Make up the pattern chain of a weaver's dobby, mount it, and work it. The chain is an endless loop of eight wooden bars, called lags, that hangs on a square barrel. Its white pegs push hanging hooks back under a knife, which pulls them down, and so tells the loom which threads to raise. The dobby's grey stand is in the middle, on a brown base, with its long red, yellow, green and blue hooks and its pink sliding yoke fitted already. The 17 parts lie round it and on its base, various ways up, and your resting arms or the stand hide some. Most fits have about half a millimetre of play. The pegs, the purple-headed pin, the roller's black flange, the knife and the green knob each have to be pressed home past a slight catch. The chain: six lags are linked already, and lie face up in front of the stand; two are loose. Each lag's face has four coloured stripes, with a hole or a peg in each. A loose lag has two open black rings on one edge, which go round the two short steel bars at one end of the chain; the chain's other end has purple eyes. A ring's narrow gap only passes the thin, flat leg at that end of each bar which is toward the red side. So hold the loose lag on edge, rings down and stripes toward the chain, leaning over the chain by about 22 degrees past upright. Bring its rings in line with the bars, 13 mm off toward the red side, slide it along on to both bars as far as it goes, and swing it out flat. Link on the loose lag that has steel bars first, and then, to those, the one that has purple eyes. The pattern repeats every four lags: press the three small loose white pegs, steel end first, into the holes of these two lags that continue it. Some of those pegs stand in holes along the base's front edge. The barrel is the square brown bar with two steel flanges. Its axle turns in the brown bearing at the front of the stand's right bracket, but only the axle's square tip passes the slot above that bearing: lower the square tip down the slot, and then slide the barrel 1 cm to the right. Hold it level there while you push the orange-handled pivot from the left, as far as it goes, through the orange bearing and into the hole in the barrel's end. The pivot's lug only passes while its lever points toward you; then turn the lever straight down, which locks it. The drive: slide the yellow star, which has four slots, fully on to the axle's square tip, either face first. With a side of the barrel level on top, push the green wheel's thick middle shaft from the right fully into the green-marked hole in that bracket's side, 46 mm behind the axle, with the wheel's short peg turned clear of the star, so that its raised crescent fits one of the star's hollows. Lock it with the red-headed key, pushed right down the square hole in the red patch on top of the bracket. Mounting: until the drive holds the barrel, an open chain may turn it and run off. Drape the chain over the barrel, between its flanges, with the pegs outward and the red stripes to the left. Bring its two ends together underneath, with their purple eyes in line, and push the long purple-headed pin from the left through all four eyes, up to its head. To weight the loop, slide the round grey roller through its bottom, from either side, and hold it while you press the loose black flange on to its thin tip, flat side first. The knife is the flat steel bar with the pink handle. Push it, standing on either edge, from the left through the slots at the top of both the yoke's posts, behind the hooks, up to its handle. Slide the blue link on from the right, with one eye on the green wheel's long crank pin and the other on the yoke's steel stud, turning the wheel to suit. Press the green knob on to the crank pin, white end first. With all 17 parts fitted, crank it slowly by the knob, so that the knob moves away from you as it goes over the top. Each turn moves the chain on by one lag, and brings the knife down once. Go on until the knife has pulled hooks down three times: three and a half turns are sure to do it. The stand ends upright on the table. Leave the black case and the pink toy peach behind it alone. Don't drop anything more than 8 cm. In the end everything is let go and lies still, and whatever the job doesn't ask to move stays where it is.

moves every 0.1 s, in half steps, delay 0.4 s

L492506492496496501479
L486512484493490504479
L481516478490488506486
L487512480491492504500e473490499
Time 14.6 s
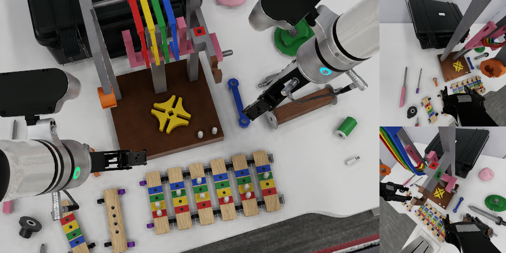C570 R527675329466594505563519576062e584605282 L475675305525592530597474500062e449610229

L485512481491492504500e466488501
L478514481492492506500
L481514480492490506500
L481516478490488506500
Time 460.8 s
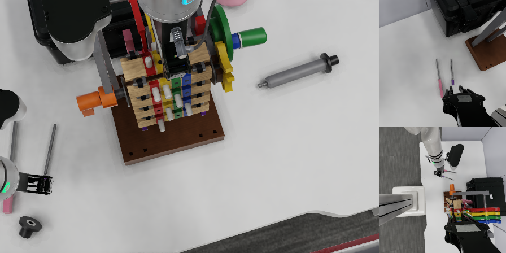C570 R494631323495600505473494596023e549548305 L441690299502598517600500491028e421586239

R499504496
R499504498
R501502498
hold
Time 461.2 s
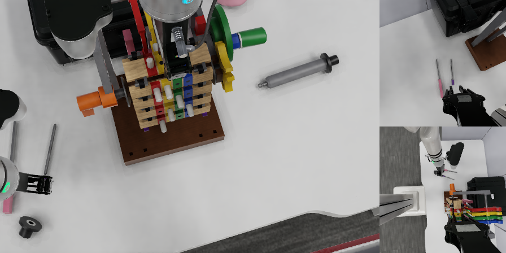C570 R494631323495600504473495596023e549549304 L441690299502598517600500491028e421586239

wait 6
R500504500
R500506500
R501508498
R501508498498498499490
R500508500
R498506499
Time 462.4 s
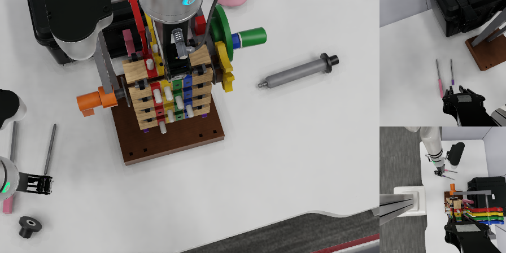C570 R494632323495600504473495596023e549549304 L441690299502598517600500491028e421586239

R499506498498500499490
R498506499
R498506499
R497506497
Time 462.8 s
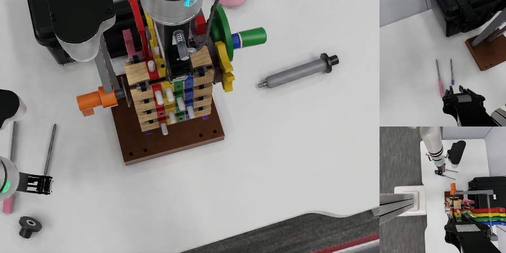C570 R495633323495600503472496596023e549550304 L441690299502598517600500491028e421586239

R499506498498500499490
R500508500
R500506500
R499506498
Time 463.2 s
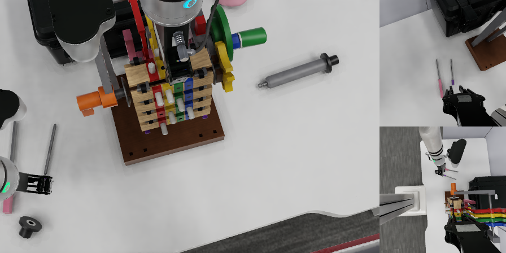C570 R495634323495600502472497596023e548551304 L441690299502598517600500491028e421586239

R498506499
R498508499
R500508500
R500508500
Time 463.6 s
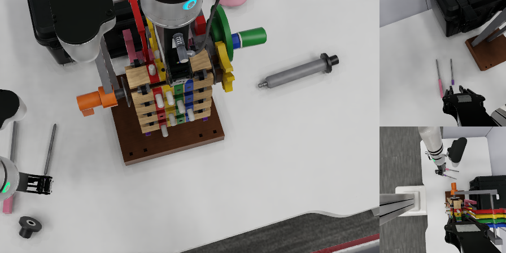C570 R495636323496600501472498596023e547551304 L441690299502598517600500491028e421586239

R502508501
R500506500
R500506500
R500508500
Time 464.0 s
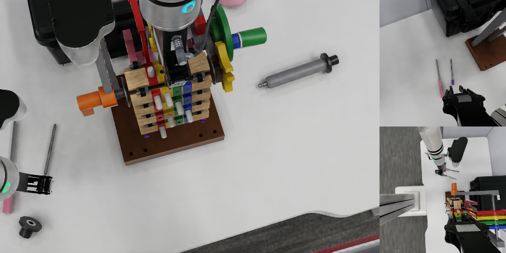C570 R494637323496600501472498596023e547552303 L441690299502598517600500491028e421586239

R500508500
R500506500
R500506500
R500506500
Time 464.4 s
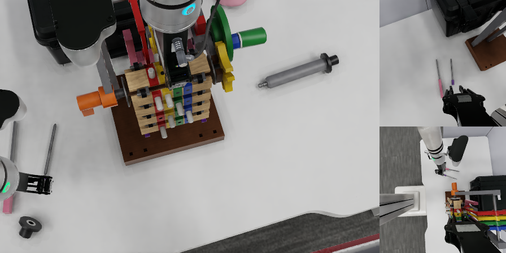C570 R494638323496600501472498596023e547553303 L441690299502598517600500491028e421586239

R500508500
R500506500
hold
R500500500
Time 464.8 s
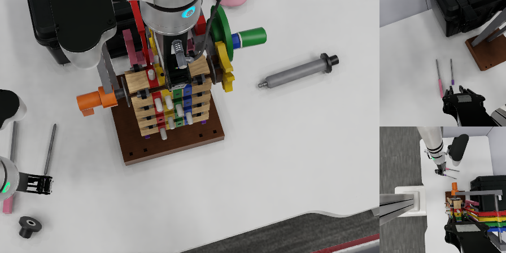C570 R494639323496600501472498596023e547553303 L441690299502598517600500491028e421586239

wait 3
R500500500500500500514 L499512502
R500500500500500500507 L499524504
L503530505
L502530507
L503518505
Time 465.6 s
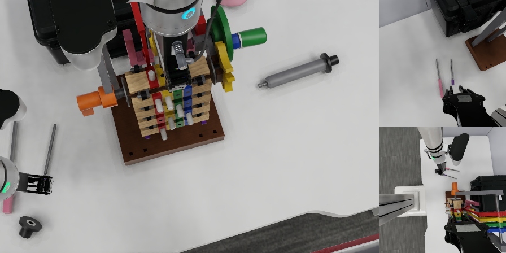C570 R494639323496600501472498596023e547553303 L440690299502598517600500491028e422587240

L503518503498498499500
L503524505
L503520503
R500488500 L503512503500500500487
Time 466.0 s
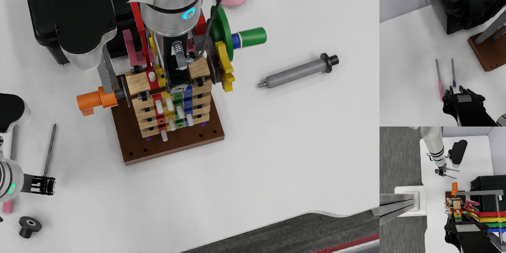C570 R494639323496600501472498596030e547553303 L440696300501598517600500491028e424589241

R502476501 L503508503502500501487
R500468500 L503508503500500500491
R501468498 L500508500
R499470498 L502508501
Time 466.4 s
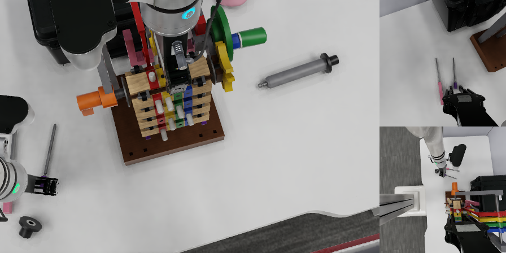C570 R494639323496600501472498596030e547553303 L440699300501599516600500492026e426591242

R501470498502498501500 L502504501
R502468499501494502500
R502468501501492502500
R504470501501494502500
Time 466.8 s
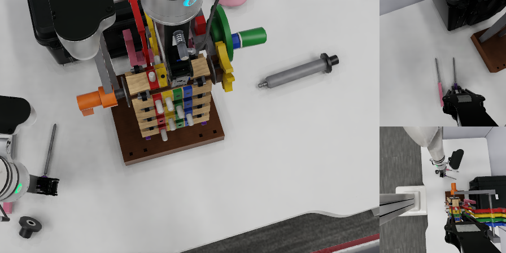C570 R495634323496600501472498596030e548550304 L440701300501599516600500492016e427591243

R504470499501494502500
R502474499
R508488502504484507500 L502502501
R511496499507468512500 L502504501
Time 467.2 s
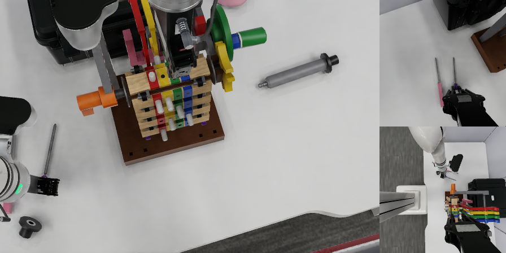C570 R495628323494600502469496595030e550547305 L440701300501599516600500492016e428592243

R518500503509466513500 L500504500500500500484
R517498507509468513500 L499502502500500500484
R515498504509466513500 L500500500500500500492
R517500505508468515500 L502500501500500500492
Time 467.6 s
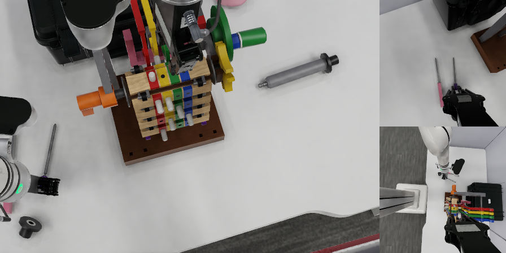C570 R496624322490599503459493591030e555546307 L441701301501599516600500492016e428592243

R518500503508468515500 L502500501500500500492
R517500505509468513500
R516500502509468513500
R514500502509470513500e553526503
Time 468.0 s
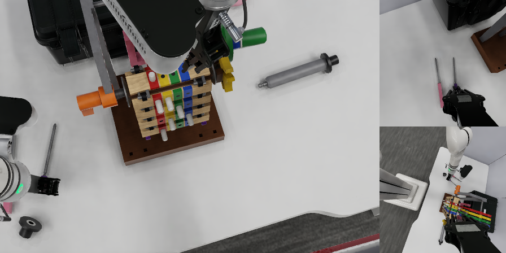C570 R498623322480598506439483577030e567547312 L441702301501599517600500492009e428592243

R512502503506482508500e535522500
R510504501504484507500
R509500498504478507500
R512500501504480507500
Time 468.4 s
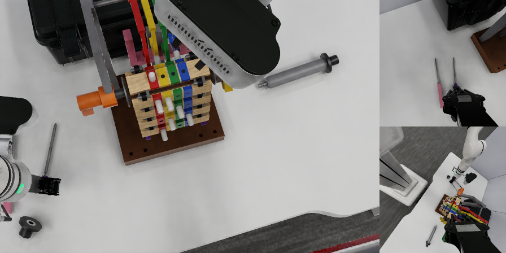C570 R501623322469595506424471558030e579550313 L441702301501599517600500492009e428592243

R508500500503490505500
R506502500501490504500
R504500499502484507500
R508500500502486507500
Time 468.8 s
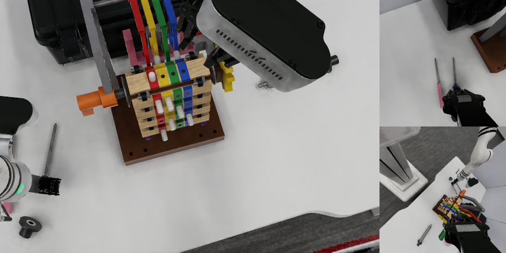C570 R503623323463593505418465545030e586554313 L441702301501599517600500492009e428592243

R509500498502486507500
R505500497503490505500
R504502499501492504500
R504500499503488505500
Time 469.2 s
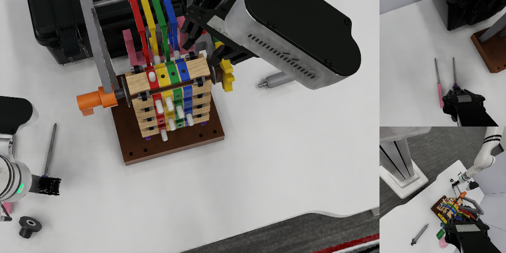C570 R504623323459591503415460535030e590555313 L441702301501599517600500492009e428592243

R508500500503488505500
R506500500503486505500
R506502500503488505500
R506500500503488505500
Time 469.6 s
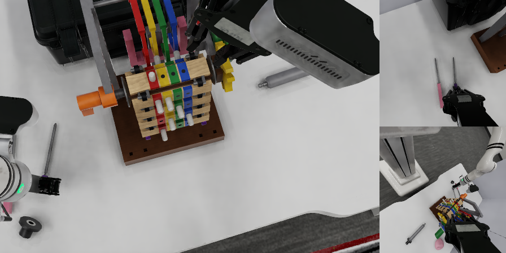C570 R505623322455589501414456527030e594557312 L441702301501599517600500492009e428592243

R507500498503486505500
R507500498502486507500
R506502500501492504500
hold
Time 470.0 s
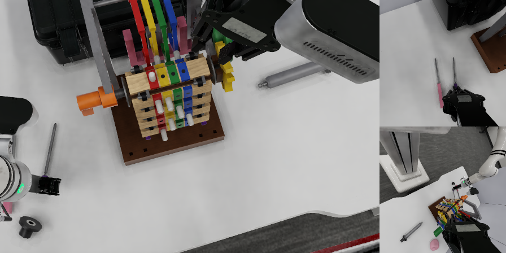C570 R506623323452588499413453517030e597558311 L441702301501599517600500492009e428592243

hold
hold
hold
R502500501501496502500 L498488499
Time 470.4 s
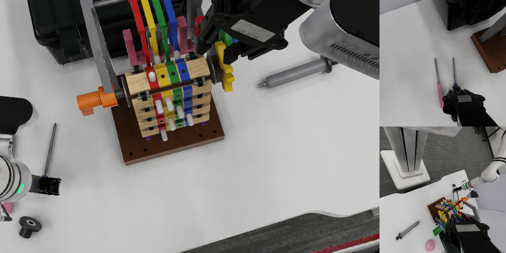C570 R507623322449586496414450509030e599560310 L441702301501599517600500492009e428592243

R504502499503494503500 L499476498
R506506500505494504500 L496470499502502501492
R504506499505492504500 L494470498
R506506500505492504500 L494470498
R506504500505492504500 L494470498
R504502499504496501500 L496480499
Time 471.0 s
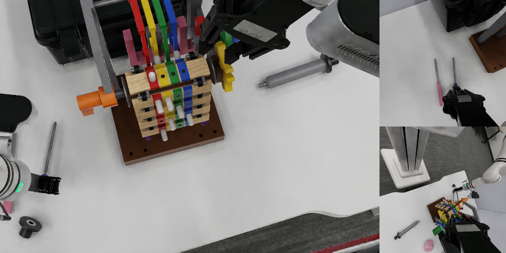C570 R508623322448585496415448506030e601561310 L441699301502599517600500492009e426590243

R506504500507492504500 L493480502508508500492
R511508499512484508500 L491476502514516502492
R517514499512482508500 L485472502516518502492
R511510499507488504500 L490480499510512501492
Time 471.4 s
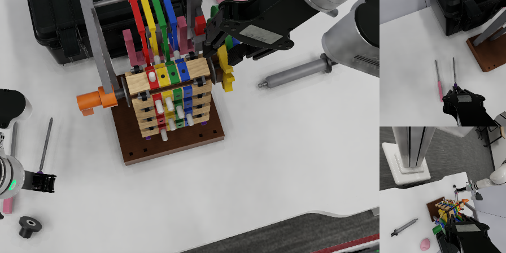C570 R509624322446584496416446499030e603562309 L441693300502599517600500491009e423588241

R511508499509488507500 L487480501512514501492
R513510497514480510500 L489476503518520501492
R518514497510482507500 L487478501516518500492
R516512496510484509500 L488478499515518500492
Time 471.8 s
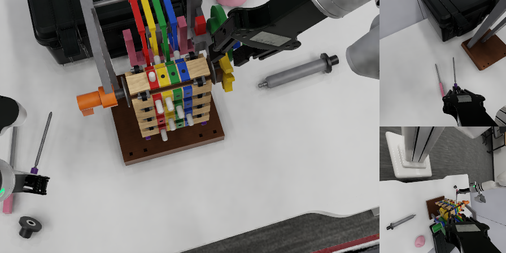C570 R511626322443582497419443486030e607565306 L440689301503597525598502481009e419585235

R513510497514480510500 L489474503518522501492
R514512496512482508500 L487478501516518500492
R514510496512482510500 L488478499515516500492
R516512496513480512500 L487474501518520501492
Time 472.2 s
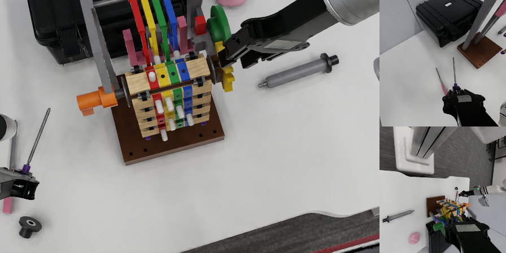C570 R513627322439579497425441470030e612568303 L438684301506594534595505469009e415582228

R516514496508484508500 L487476501516518500492
R513512497510484509500 L488478499515516500492
R514512496514478510500 L487474503516520500492
R514514496510482507500 L483478501515516500492
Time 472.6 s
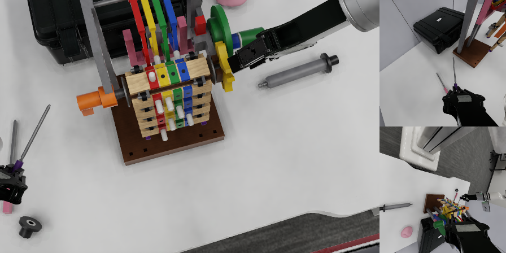C570 R516629322434575495436440452030e616572299 L436680302511589544589511455009e412578222

R512518495510484507500 L482474505516512500492
R512522495514480510500 L484472506519516499492
R512522493510484509500 L484478500515512498492
R506522493509488507500 L492484498509506496492
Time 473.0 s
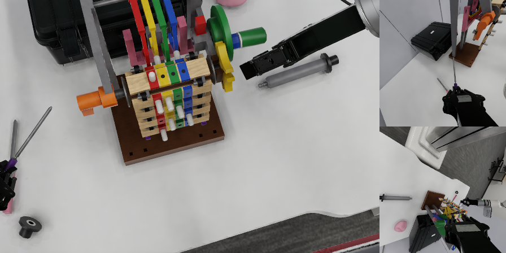C570 R519632321430571493447442438030e619576295 L435675301519584552580517443009e409573218

R502526494509490505500 L496488499510506501492
R503530497509490505500 L495488503512508503492
R503532497509490505500 L496490501510508503492
R502528494507490504500 L495490503510506501492
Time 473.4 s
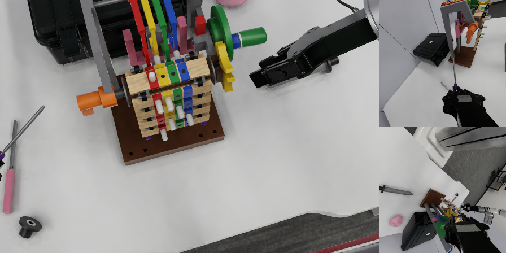C570 R521635321427568490459446426030e619580292 L432670302524577558572526436009e410575211

R500528494507490504500 L499492504509504505492
R500530494509492505500 L501496502510502507492
R498530493509492505500 L505494505512504510492
R499532496509490505500 L503496505512504510492
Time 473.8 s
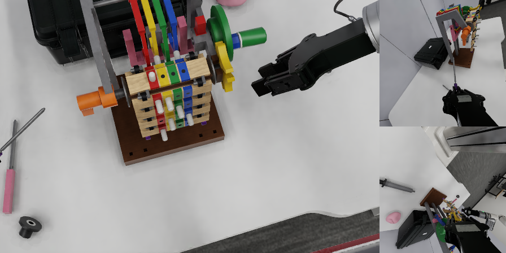C570 R522641321426566490467451419030e619584289 L432668303527573562567533433009e412578206

R499530498509490505500 L502494507512504510492
R493528496513488506500 L506496508515500515492
R488526497519484507500 L511498511517500519492
R490524499517486505500 L516500509518502518492
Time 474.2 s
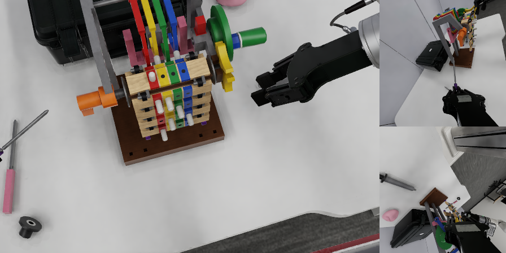C570 R522647321424565490475457413030e617588287 L433667304525570567563541434009e415581203

R487524501521484506500 L515498513521500522492
R481522501527480508500 L517498513524498525492e525526486
R486514498515488506500 L518496509515502519492
R485514500515488506500 L512498510517500521492e544540475
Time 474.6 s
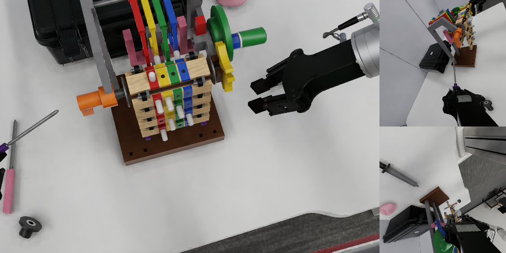C570 R521652320423563490485467407030e615591286 L434666306519565574556554437009e417584200

R485516502521482506500 L513500512521498522492e549540481
R484514500515486504500 L518496511520504524492e541532487
R484510500515488506500 L514500508516500517492e516514502
R485512500519486507500 L507498510516498517492e498506514
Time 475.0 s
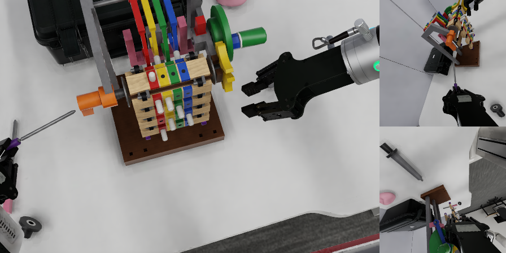C570 R519656321421561491497481402030e612594285 L437666308510558581549568445009e424591195

R484514500517486505500 L508504508515494513492
R488506499510490503500 L503504505510496507492
R488506499510492503500 L505498505509498511492
R490508499512490503500 L506498508510500515492e519516505
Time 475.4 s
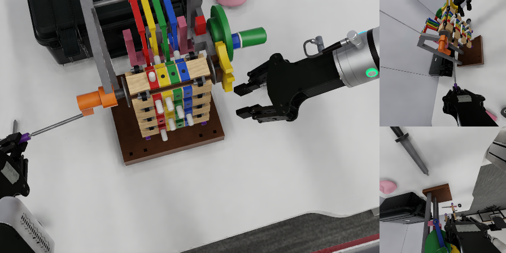C570 R517659322420559491508495400030e608596285 L441666310504548588535582454009e432597193

R488510499511488505500 L509500507511500511492
R487508501511490505500 L505500505511500511492
R488504499509492505500 L505498505509500511492
R490504497508494502500 L505498505509500511492
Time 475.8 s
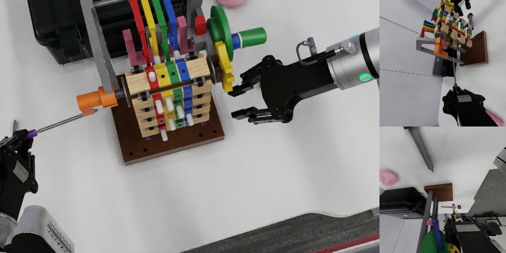C570 R516661322419558490516505401030e606597285 L443666312499541591529588461009e433599195

R492504500506494502500 L505498505509500511492
R492504500506494502500 L507498504508500508492
R492502498506494502500 L505498505509498507492
R492502498505494504500 L503498505506498508492
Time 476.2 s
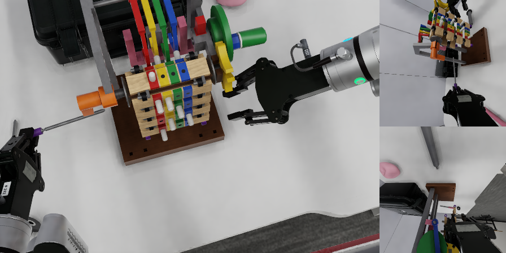C570 R514663322418557490521513403030e603598286 L444666313497534594522592468009e436601197

R492502498503496503500 L505498504506500508492
R492500498504496501500 L503498503507500506492
R492500498504496501500 L501500502505500505492
R494500498 L503498503507500506492
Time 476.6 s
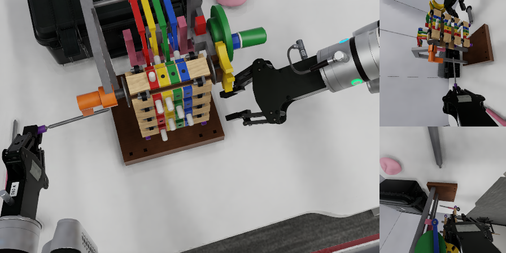C570 R514664322418557489525518405030e602598286 L446666314494528596516595473009e438604199

R496500499 L503498503506500508492
R496498499 L505500504506500508492
R496498499 L503498505507500506492
R496498499 L503498503507500506492
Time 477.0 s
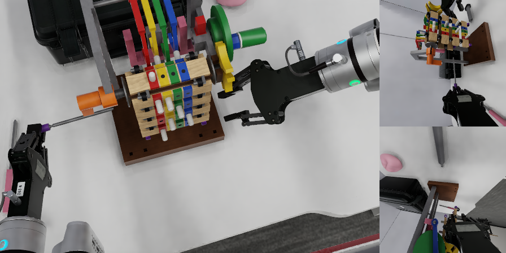C570 R513665322418556489527521406030e601598287 L446666314493525597512596476009e440605201

R496498499 L503498503507500506492
R496498499 L503500503505500505492
R495498496
R495498496
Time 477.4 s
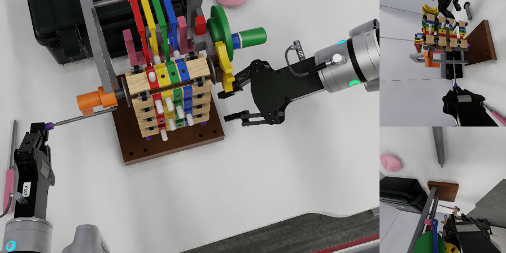C570 R513665322418556489527521406030e601598287 L447666315493520598508598480009e442607203

R497498497
hold
hold
hold
